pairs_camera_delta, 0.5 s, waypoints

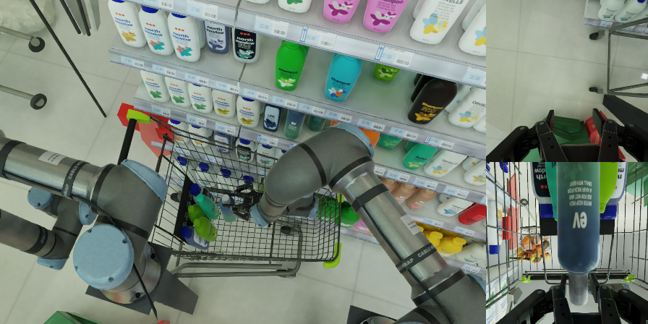R -59 136 1476, -98 -6 18, -12 92 -38, 39. L -596 207 1498, 0 35 94, 99 13 -5, 62. Camera 1022, 0 -38 -92

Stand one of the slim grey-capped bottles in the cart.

R: position x=-55 y=+45 z=+96 rotation rx=-1.1 ry=+3.8 rz=-5.1 grip=-39 | L: position x=+0 y=+0 z=+0
